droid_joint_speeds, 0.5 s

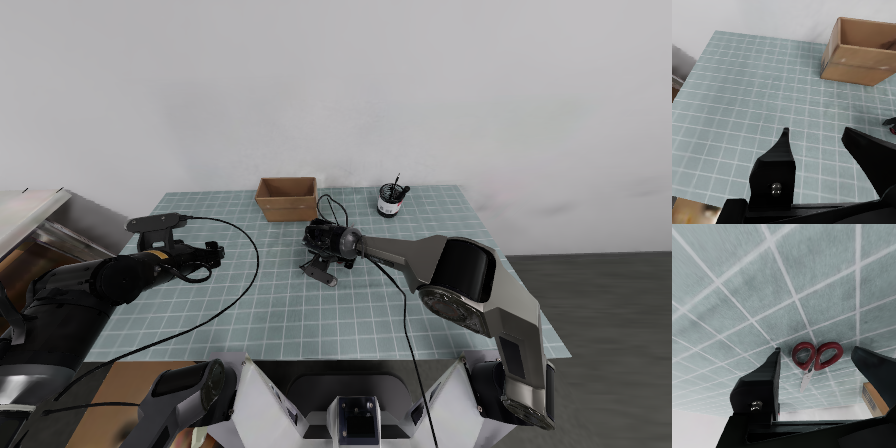R joints 56 127 -97 -22 62 -89, 312 39 15, 30 -15 -94, 43 90 0, 91. L joints 13 48 -36 0 42 1, 234 341 176, 60 13 -79, 19 -98 -2, 69. Camera 19 30 564, 61 1 -79, 0 -100 -2

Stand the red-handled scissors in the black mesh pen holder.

[0.00, 0.00, 0.00, 0.00, -0.01, 0.00, 0.21, 0.00, 0.00, 0.00, 0.00, 0.00, 0.00, 0.30]
